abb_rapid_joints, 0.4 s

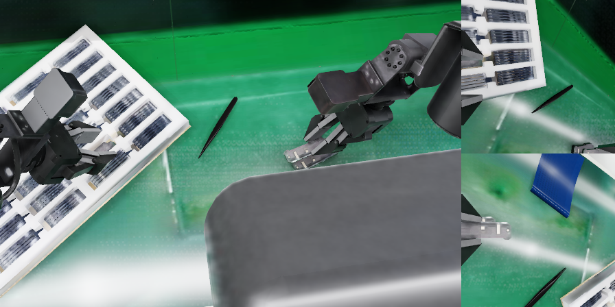R joints -29 -45 53 -102 6 20 69, 357 -108 61, -15 50 -85, 95 30 0, 18. L joints 5 50 -12 -121 9 46 -47, 375 226 88, 28 -53 -80, -87 -49 1, 38. Camera 45 66 881, 35 -4 -94, -11 -99 0
T_ROB_R: MoveAbsJ [-29.5,-44.6,52.6,-102.4,6.5,19.6,68.9], vmax, fine, tool0;
T_ROB_R: g_MoveTo 18.2;
T_ROB_L: MoveAbsJ [5.3,50.2,-11.7,-120.7,9.2,46.1,-46.9], vmax, fine, tool0;
T_ROB_L: g_MoveTo 38.4;

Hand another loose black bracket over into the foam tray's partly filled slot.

T_ROB_R: MoveAbsJ [-28.6,-40.7,50.9,-107.9,5.2,30.5,66.8], vmax, fine, tool0;
T_ROB_R: g_MoveTo 0.0;
T_ROB_L: MoveAbsJ [0.1,51.0,-17.2,-118.8,8.2,39.9,-52.3], vmax, fine, tool0;
T_ROB_L: g_MoveTo 40.1;
